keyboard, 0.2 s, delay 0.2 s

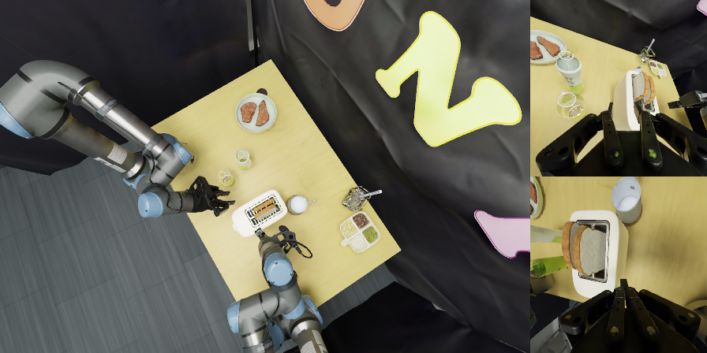R -5 961 -97, -14 97 20, 58 24 -78, 0. L -142 919 56, 70 71 12, 50 -36 -79, 42. Camera 1158, 0 99 15, 100 0 0

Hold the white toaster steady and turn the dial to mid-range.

R> a21 f7 w14 i2 e2 j1 x1 L> a14 f33 s43 k1 l2 x1
